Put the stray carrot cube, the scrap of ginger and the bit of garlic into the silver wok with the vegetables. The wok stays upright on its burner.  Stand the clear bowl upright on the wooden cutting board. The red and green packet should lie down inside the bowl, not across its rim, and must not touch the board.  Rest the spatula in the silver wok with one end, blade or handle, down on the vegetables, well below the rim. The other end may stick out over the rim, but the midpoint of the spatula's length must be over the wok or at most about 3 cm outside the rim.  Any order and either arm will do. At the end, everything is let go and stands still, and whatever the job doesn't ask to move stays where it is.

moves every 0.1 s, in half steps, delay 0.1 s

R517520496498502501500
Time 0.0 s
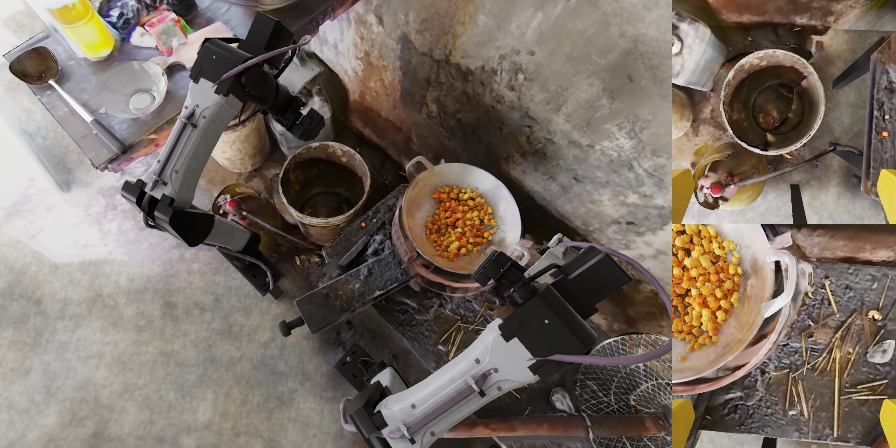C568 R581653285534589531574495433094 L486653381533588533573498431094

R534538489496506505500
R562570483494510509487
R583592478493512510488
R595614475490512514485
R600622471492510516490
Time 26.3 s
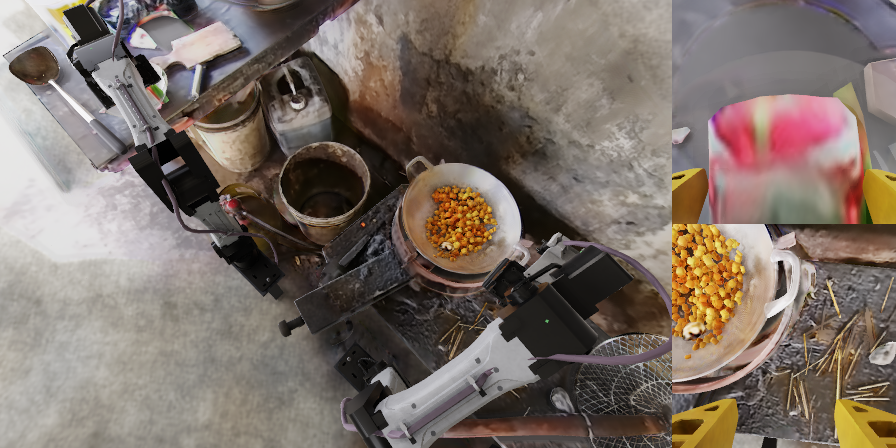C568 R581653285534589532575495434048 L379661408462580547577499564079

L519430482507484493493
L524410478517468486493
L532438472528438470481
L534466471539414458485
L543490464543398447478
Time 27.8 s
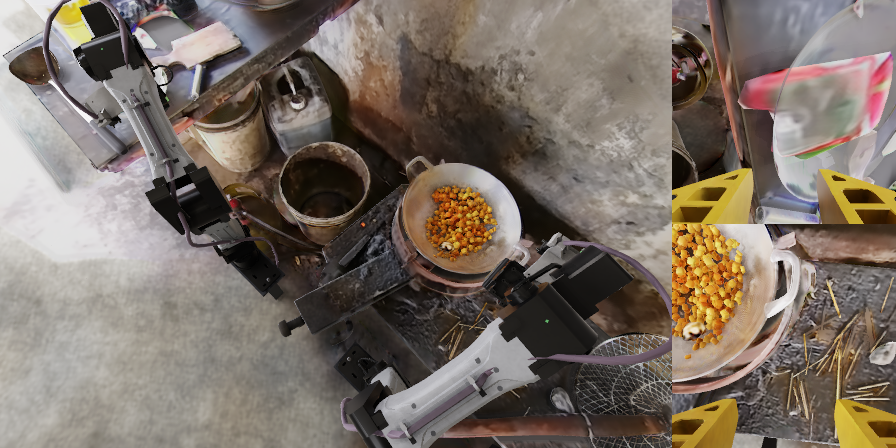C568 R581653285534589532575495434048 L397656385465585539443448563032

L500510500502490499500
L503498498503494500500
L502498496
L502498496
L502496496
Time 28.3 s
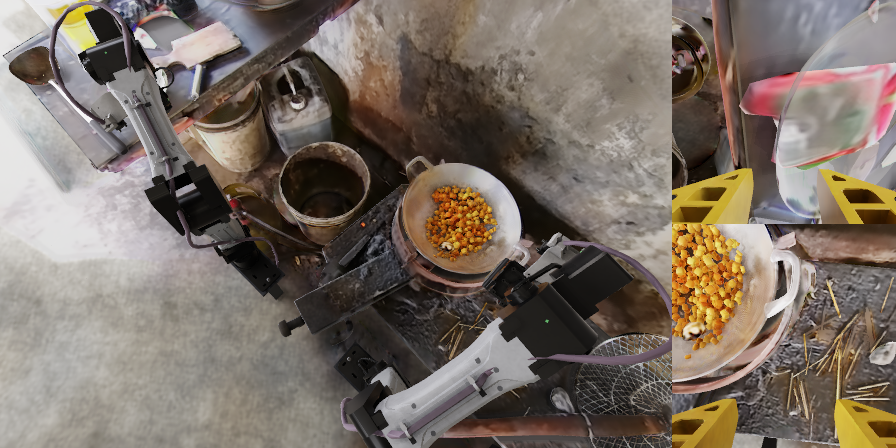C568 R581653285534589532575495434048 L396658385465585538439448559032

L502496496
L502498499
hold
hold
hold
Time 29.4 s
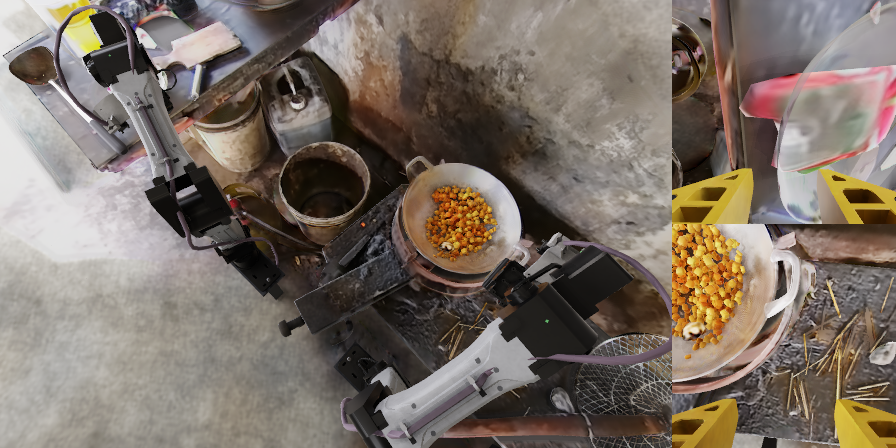C568 R581653285534589532575495434048 L396660386463585538438447558032

L491522509
L491522509
L492514506
L494508502
L496504501
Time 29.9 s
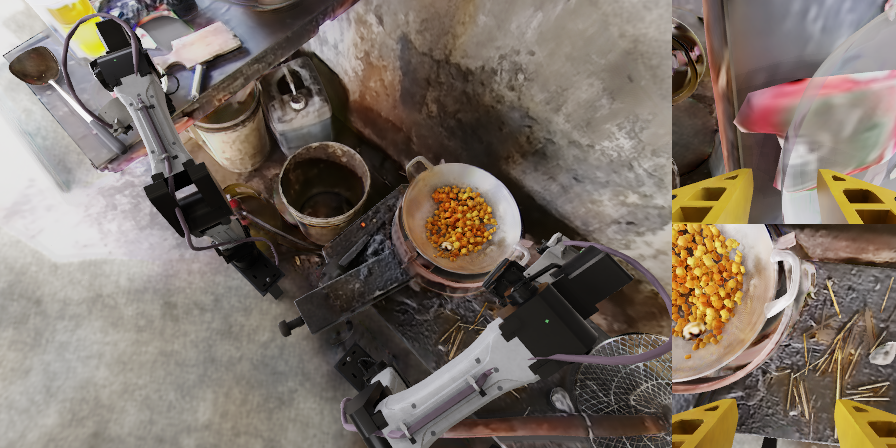C568 R581653285534589532575495434048 L395664388463585539438447558032

L496504501
L496504501
L496504501
L498504501
L498504501
L498504501
L498504501
L498504501
L498504501
hold
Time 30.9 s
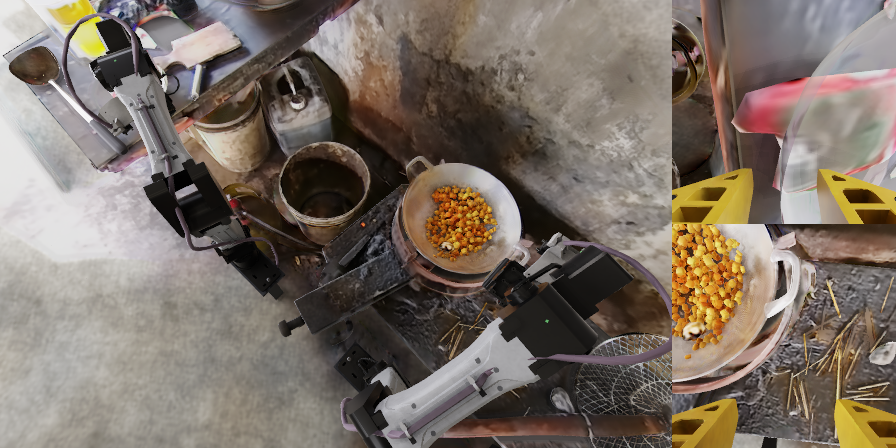C568 R581653285534589532575495434048 L395665388463585539439447558032

hold
L500502500499500498480
L500500500499500498480
L500500500500500500490
hold
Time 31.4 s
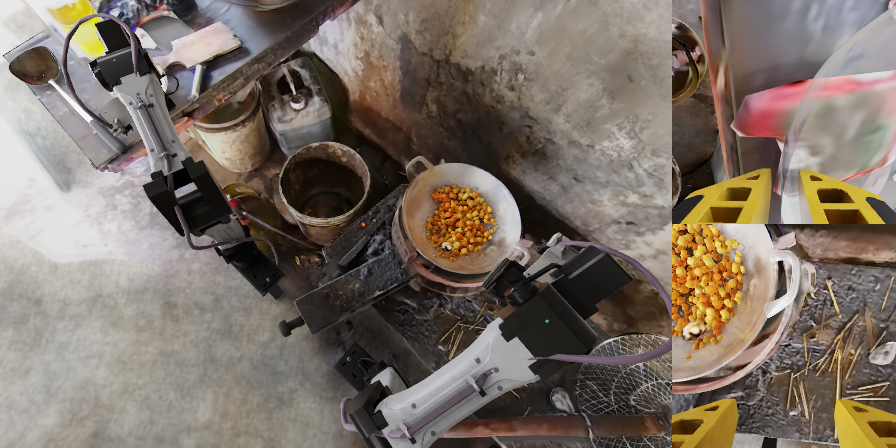C568 R581653285534589532575495434048 L395665388464585538438448559013

L502496499
L502496499
L502496499500500500487
L502496499500500500487
L502496499500500500494
L502496499500500500494
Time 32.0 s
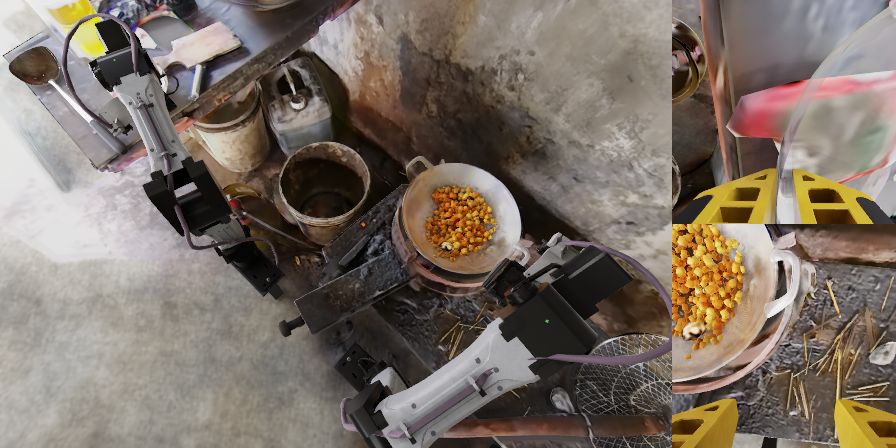C568 R581653285534589532575495434048 L395665388464585538438448559006

L500496500500500500494
hold
L500496500
L500482500
L500468500
L498450504
L494434509506500505494
L491430511510500507494
L491438511511500509494
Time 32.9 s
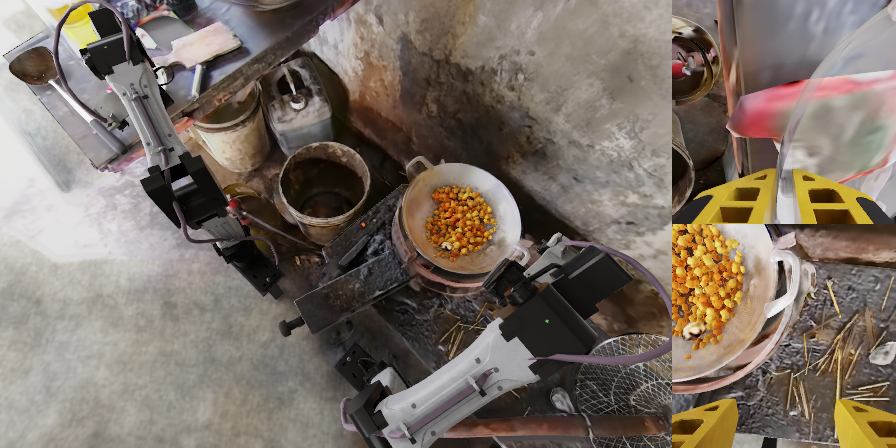C568 R581653285534589532575495434048 L396661387467588534437452561006

L491458509510500507494
L493472507507500507494
L493478507506500505494
L493480507506498505494
L493478507507498507494
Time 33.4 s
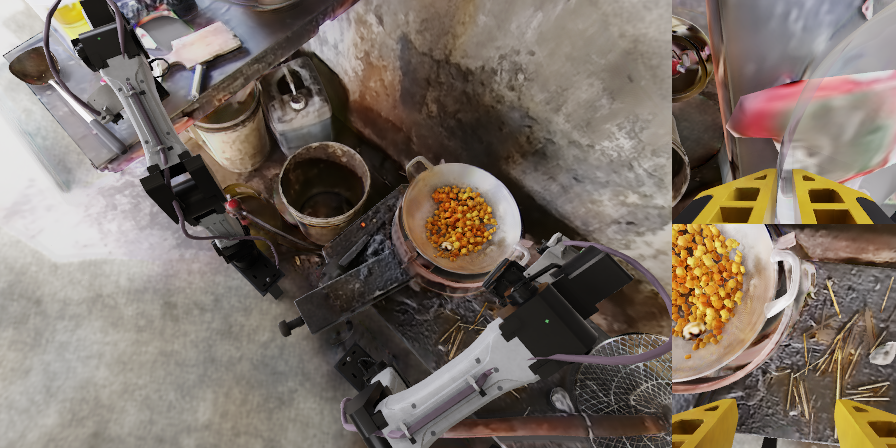C568 R581653285534589532575495434048 L396657388466587535437451561006

L495478506507500507494
L493480505506498505494
L495486503506498505494
L495490503
L497496500
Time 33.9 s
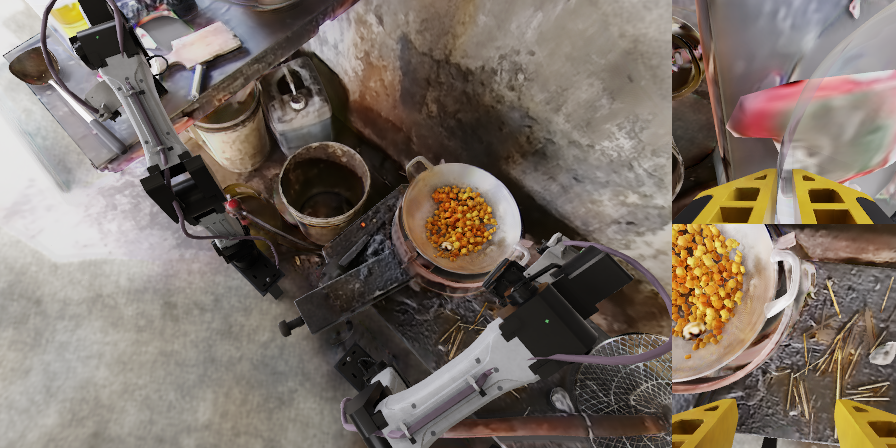C568 R581653285534589532575495434048 L395655388465586537438449559006

hold
hold
hold
hold
hold
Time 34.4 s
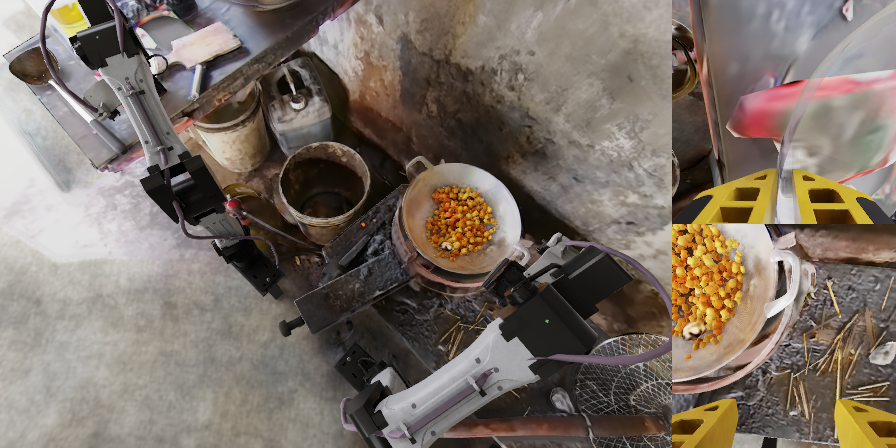C568 R581653285534589532575495434048 L394654389464585538438448559006

L502500496
hold
hold
L502504499
L500506500
L500504500
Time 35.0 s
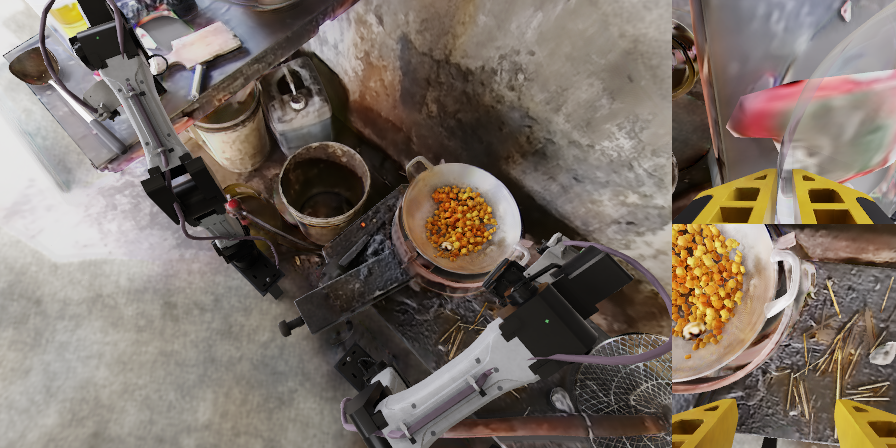C568 R581653285534589532575495434048 L395654388463585538438447558006

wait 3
L515500521499508498494
L527500542499516498494
L549498576500528500494
L560496602500536500494
L567496615499540498494
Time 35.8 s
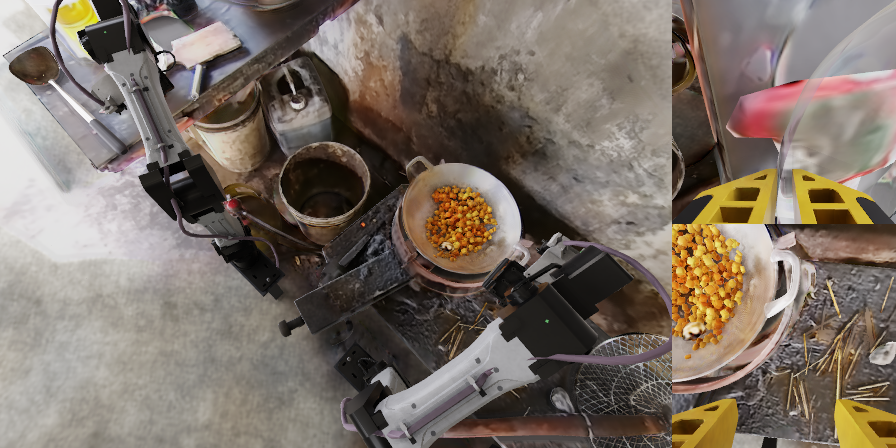C568 R581653285534589532575495434048 L399654394467585541443448564006

L569494618500540500494
L572494616500542500494
L576496610499544498494
L565506591499538498494
L554516577499532498494
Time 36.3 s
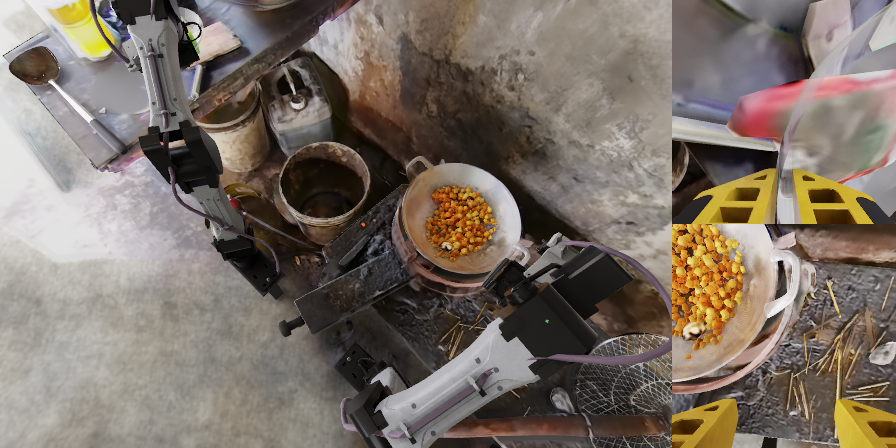C568 R581653285534589532575495434048 L412653418477585548461447575006

L539530551499520498494
L529534541502514499494
L520538525499510498494
L517538507493508497494
L514516502498506497494
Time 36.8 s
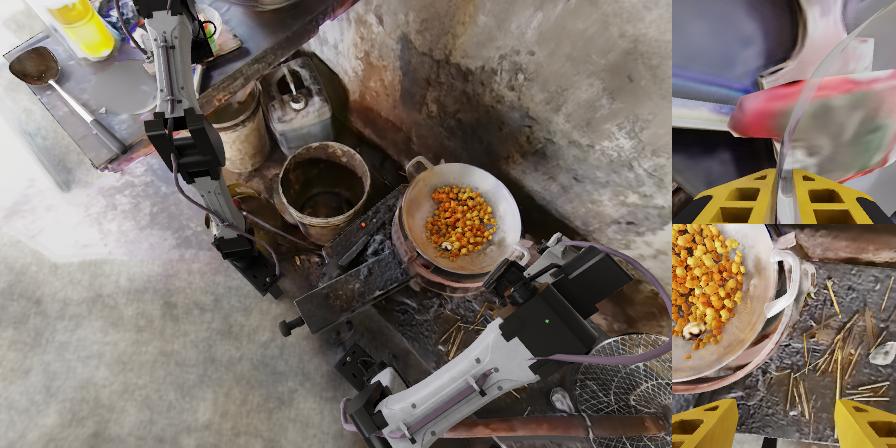C568 R581653285534589532575495434048 L417660427481585549467447579006

L514504502500506497494
L514504500499506498494
L514504500499506498494
L514504500499506498494
L514504502499506498494
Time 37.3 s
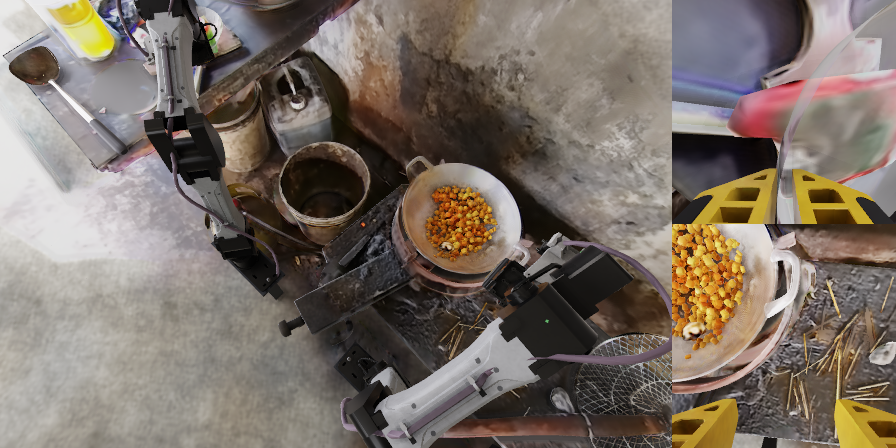C568 R581653285534589532575495434048 L417661427481585549467447579006

L513504501499506498528
L513502501499506498528
L512504499499506498519
L503508498
L499508498
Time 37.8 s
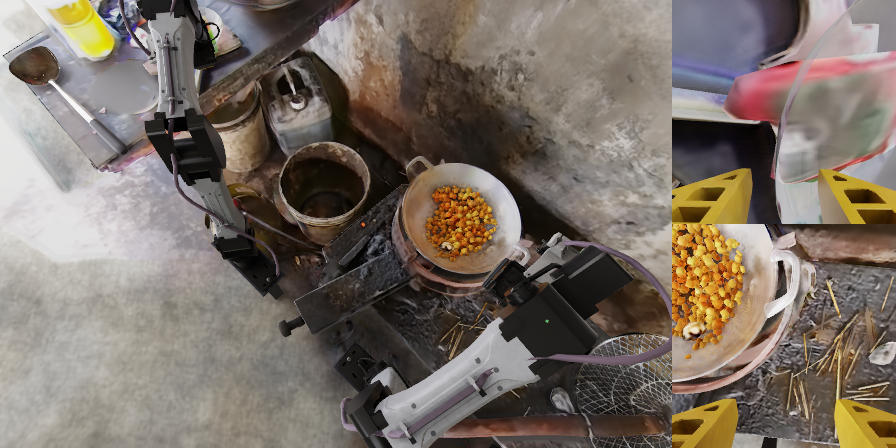C568 R581653285534589532575495434048 L419660427483585551469447579033

L497506500
L496504501
L496504501
L496504501
L496504501
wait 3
L505480489
L510460476503500500500
L509432461
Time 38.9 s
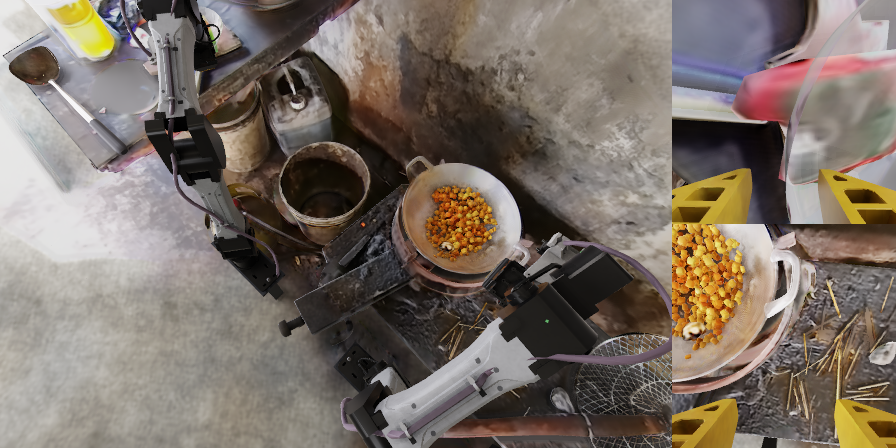C568 R581653285534589532575495434048 L419661426484586549470449580033

L508406453509498506500
L467426443503496522500
L423460439493492539500
L381502432474490553500
L348532427458488562500
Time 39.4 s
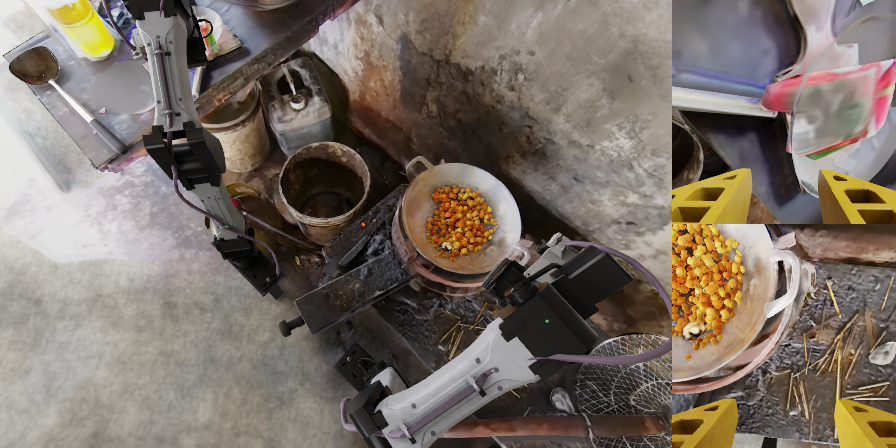C568 R581653285534589532575495434048 L415650417476584548474447580033

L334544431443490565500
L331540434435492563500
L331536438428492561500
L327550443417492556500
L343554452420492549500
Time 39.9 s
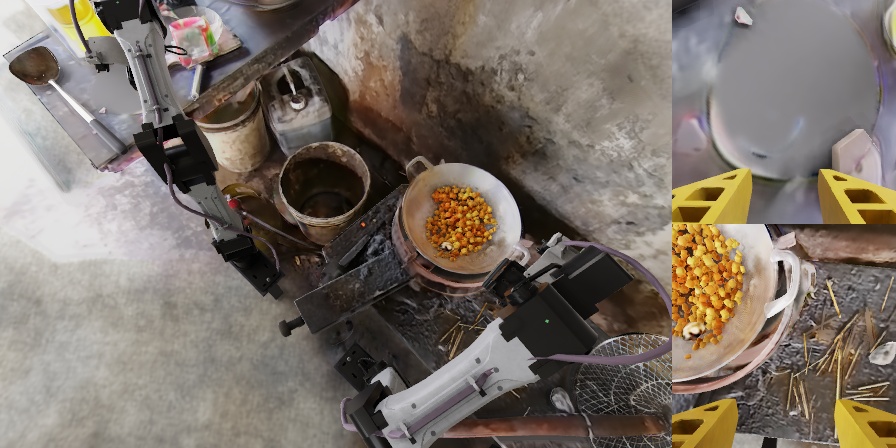C568 R581653285534589532575495434048 L385656404444581518484468593033

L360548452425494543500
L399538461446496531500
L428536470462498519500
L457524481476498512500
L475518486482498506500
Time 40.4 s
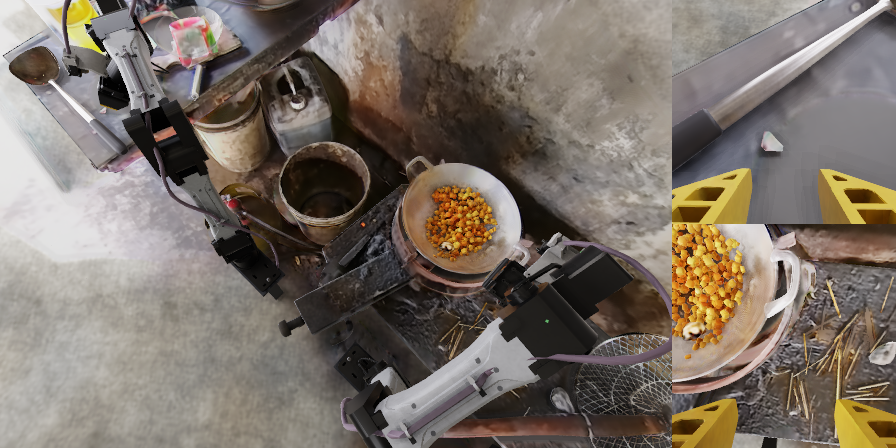C568 R581653285534589532575495434048 L364664399428569493486495599033

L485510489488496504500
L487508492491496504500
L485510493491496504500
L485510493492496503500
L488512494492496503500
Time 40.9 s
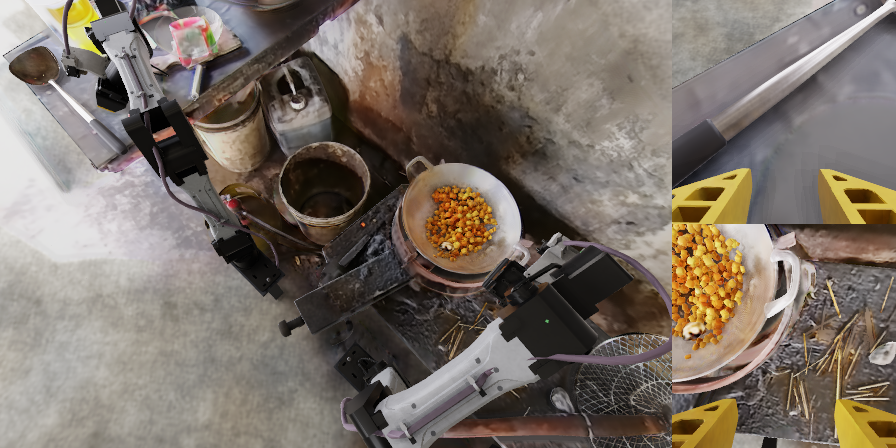C568 R581653285534589532575495434048 L363664399427568491486499599033

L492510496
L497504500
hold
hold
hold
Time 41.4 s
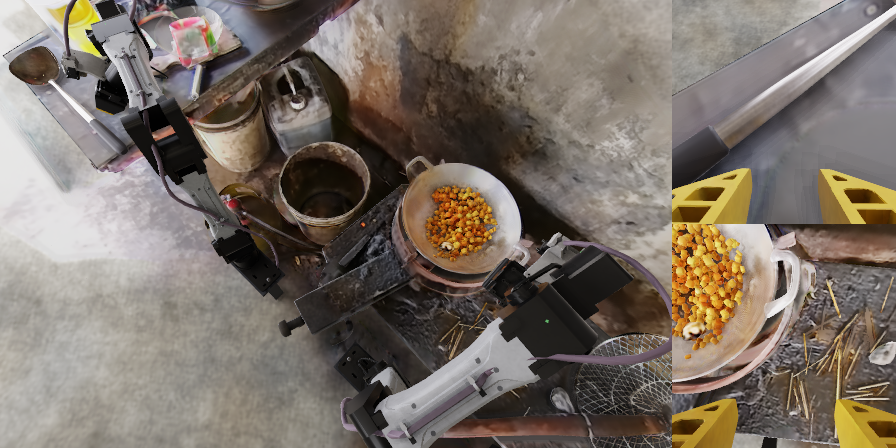C568 R581653285534589532575495434048 L362665398426567487485502599033

hold
L517494496503510493506
L532488490502518489506
L563482478504536478505
L587460470508548473500
L596458469508554467500
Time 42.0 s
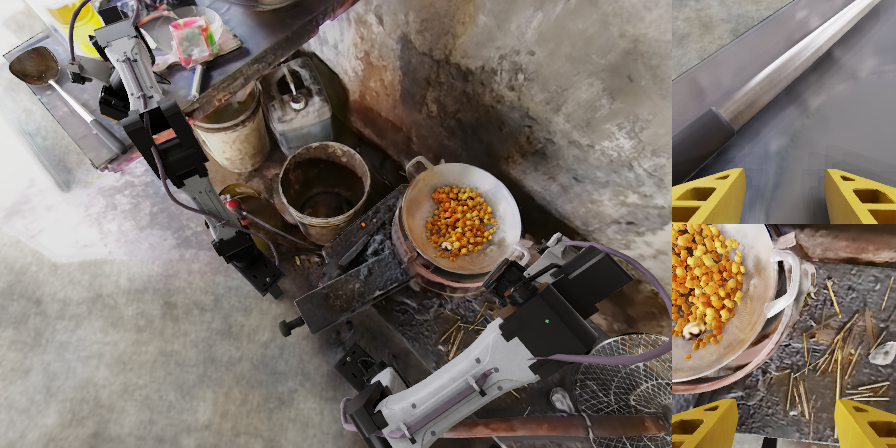C568 R581653285534589532575495434048 L366668396431572491493506600040

L596472473506554464500
L585498481500548466500
L572508491501540470500
L549504497502528479500
L535496497504518488500
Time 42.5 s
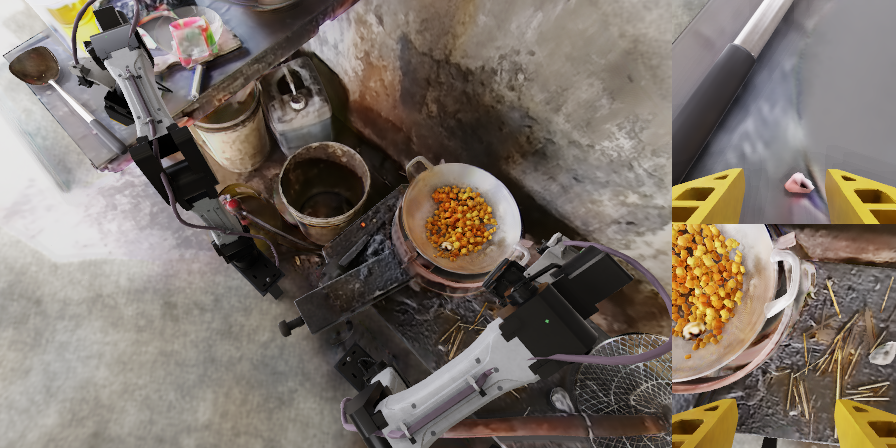C568 R581653285534589532575495434048 L378665391445583508519504598041

L525490497504512492500
L523488494505508494500
L520486493507506495500
L519486492505504497500
L515486494506504498500
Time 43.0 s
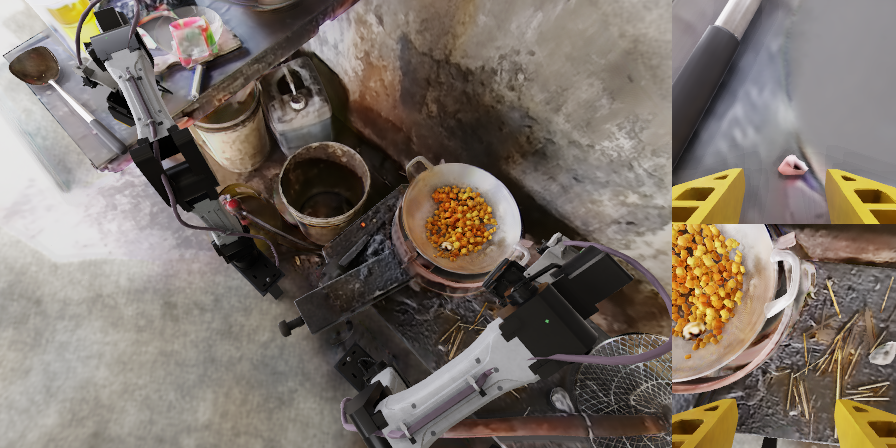C568 R581653285534589532575495434048 L381665392448585511525503597041

L509492499
L506500501
L501504502
hold
hold
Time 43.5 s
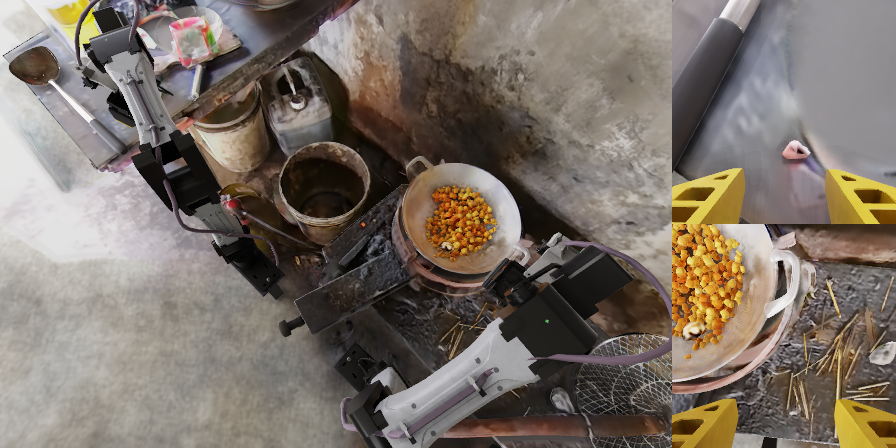C568 R581653285534589532575495434048 L382664391450585513526501597041

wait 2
L497502502499514498500
L495504503499530498500
L493510505497556495500
L492514503493578493500
L496516505491586491500
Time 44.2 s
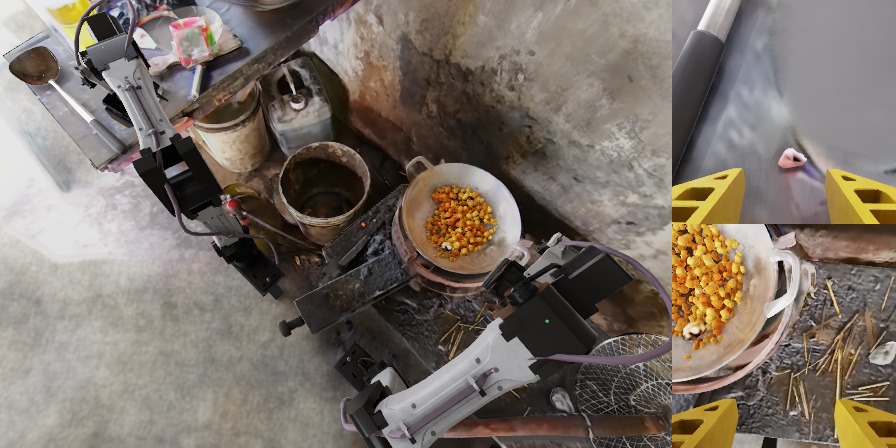C568 R581653285534589532575495434048 L380665392453586521541500591041

L503520510491590491500
L509520516495574493500
L508518519497560495500
L506520518499538496500
L500524517500522497500
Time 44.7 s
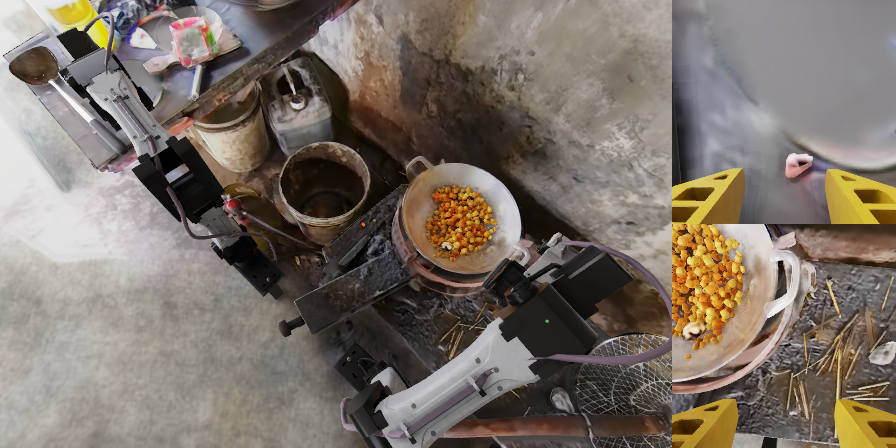C568 R581653285534589532575495434048 L380668393469589534575501566041

L498524511499512496500
L497518507499506496500
L496512505
L495512503
L495510503
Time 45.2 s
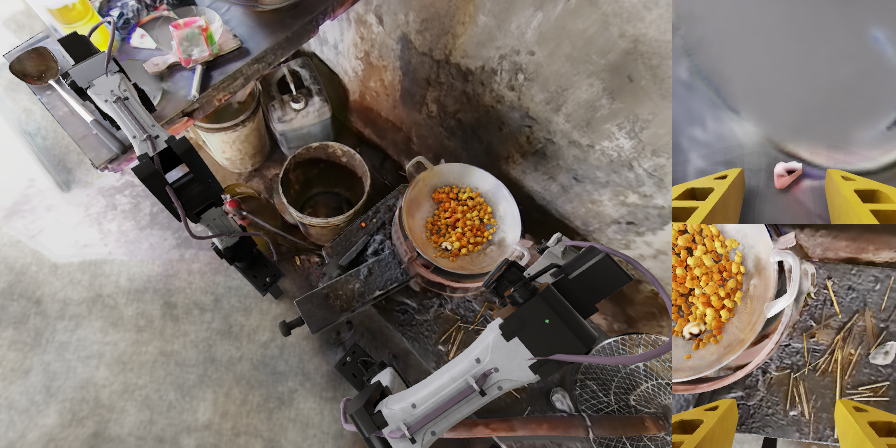C568 R581653285534589532575495434048 L381670395471588537580500560041

L495510503
L495510503
L498510504
L497508502
L498506501
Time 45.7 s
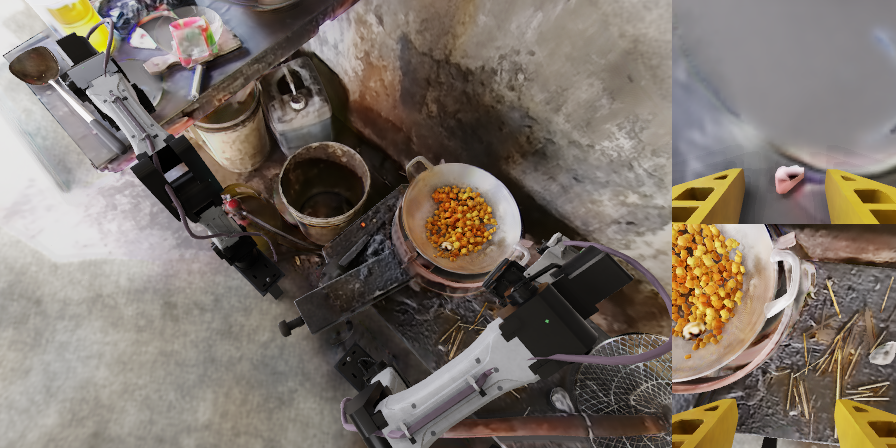C568 R581653285534589532575495434048 L380671395473589537580499560041

hold
hold
hold
L500502500499500498475
L500502500497500500475
L499502498498498501488
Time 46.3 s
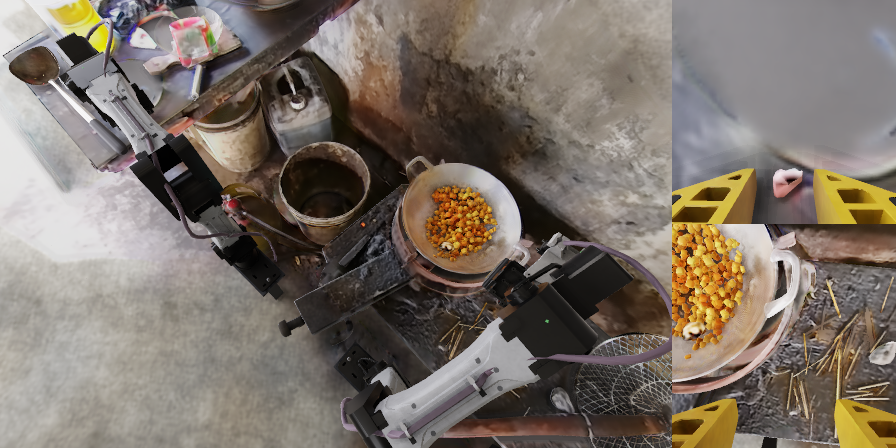C568 R581653285534589532575495434048 L380671395474589538580498560023

hold
hold
hold
L498500497498498501483
L498500497498498501483
L499500498498498501489
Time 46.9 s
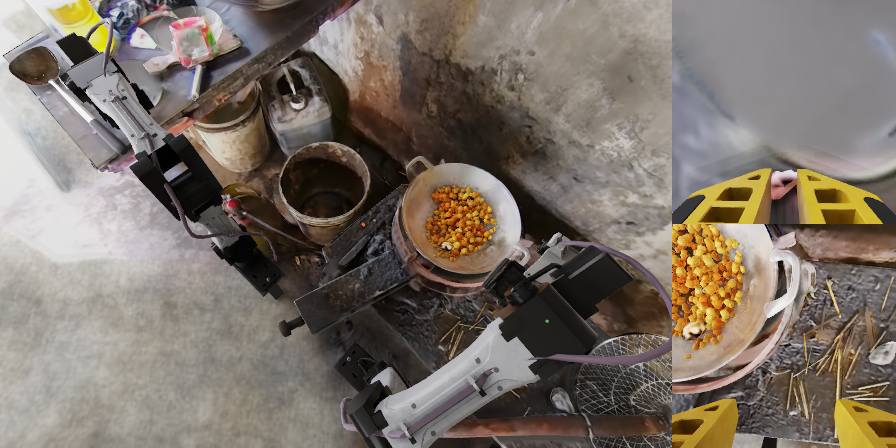C568 R581653285534589532575495434048 L380671396474589538580498560011

L499500498498498501489
L499500498498498501489
hold
hold
hold
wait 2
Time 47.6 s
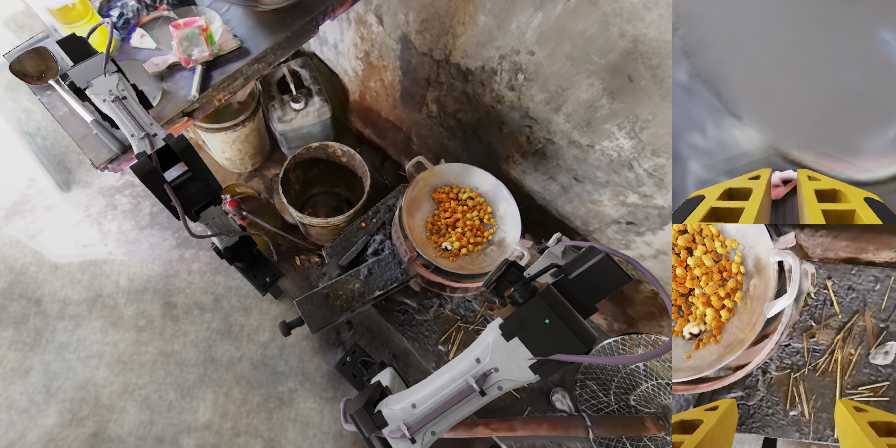C568 R581653285534589532575495434048 L379671395472589537579500561011

L503474500
L503450500
L526412513504508499490
L547378528511514505490
L596392542513528505490
L634422547515536504490
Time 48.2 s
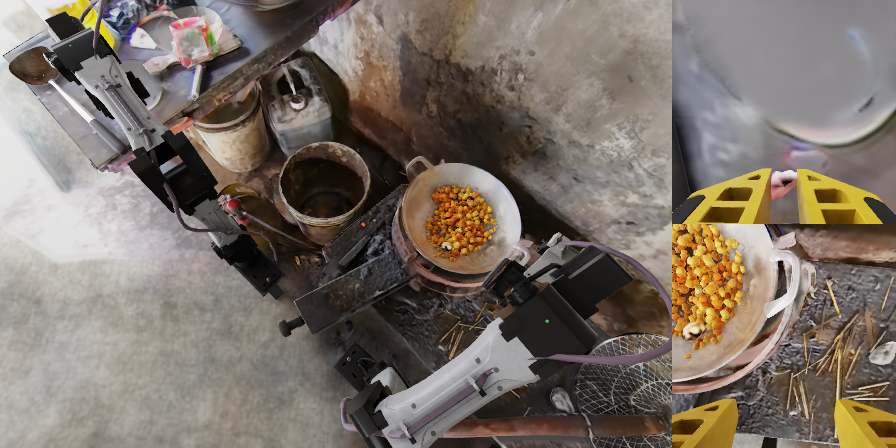C568 R581653285534589532575495434048 L385661395475591533581501558011

L658456547511544502490
L663458544514546502490
L664468541514550500490
L661484540510550497490
L661496538509552496490
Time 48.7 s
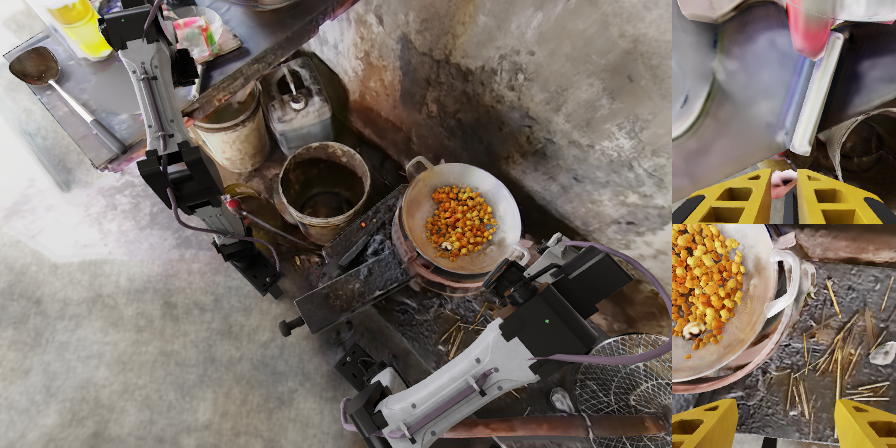C568 R581653285534589532575495434048 L417656408487590541596501528011

L664498534509552496490
L666500520509552496490
L669502510508554494490
L667506494507552495490
L668506484505552494490
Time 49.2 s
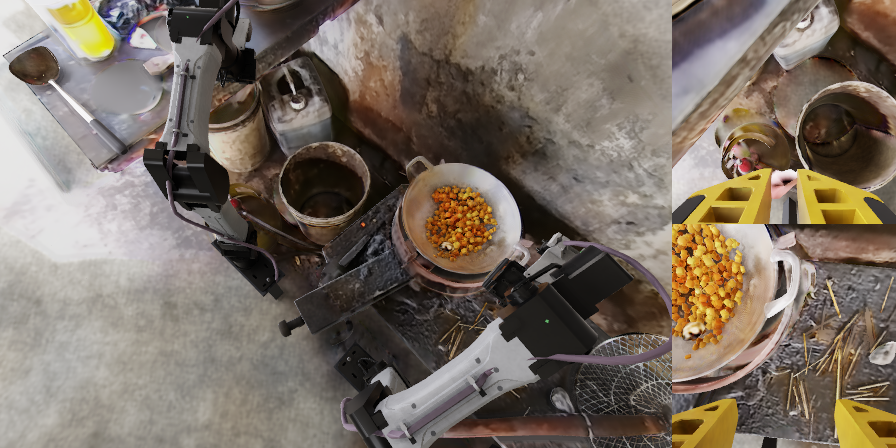C568 R581653285534589532575495434048 L453658414504589545599501490011

L666506471504552495490
L663508463504552495490
L661512450503552493490
L655514439501552494490
L650512425501552494490
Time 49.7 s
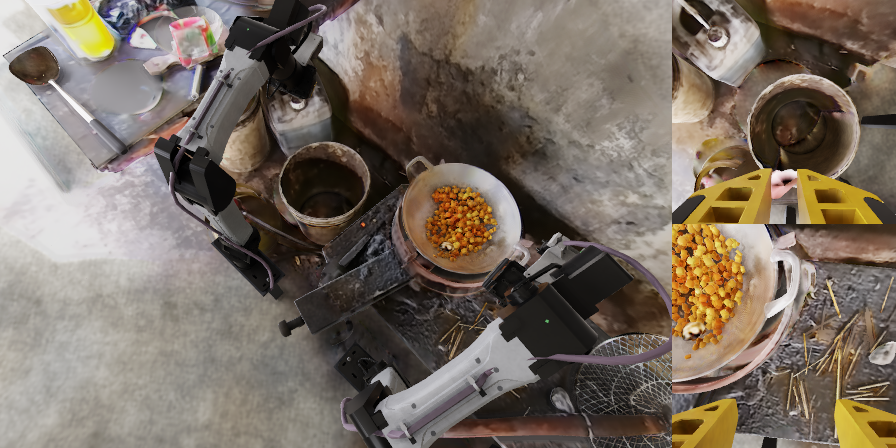C568 R581653285534589532575495434048 L488661406521589541589501454011

L648510415501550494490
L638510400500550493490
L629510391500550493490
L619514384499548496490
L617514378498548497490
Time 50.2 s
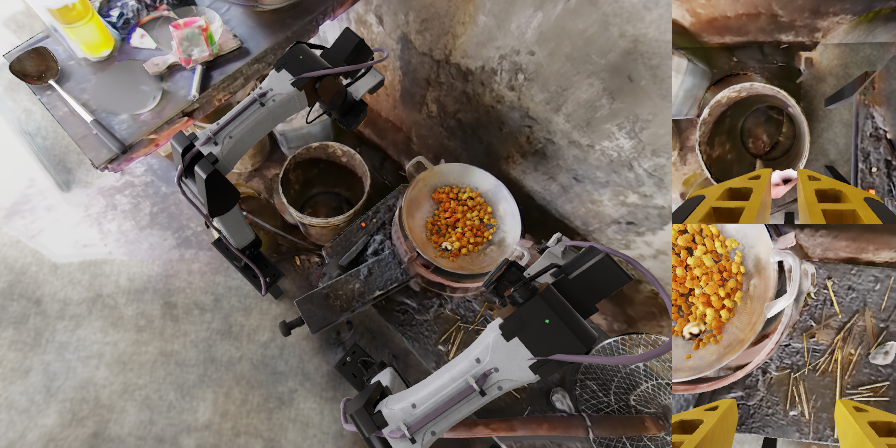C568 R581653285534589532575495434048 L518665386534588532566501425011

L613520376496546498490
L611522377496544498490
L611522377497542500490
L611518377496542501490
L615510379496540498490
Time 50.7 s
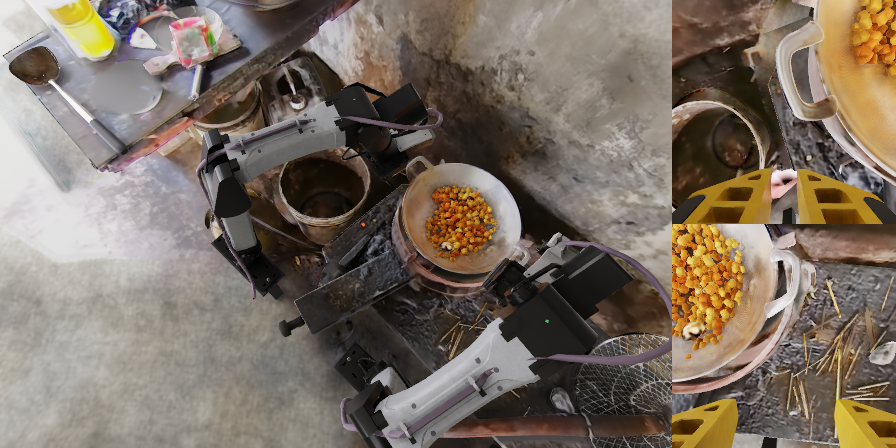C568 R581653285534589532575495434048 L542673360537591517538502408011

L613506379495540496490
L596516397495532496490
L586526417493526497490
L569536451495516496490
L562542473494512492490
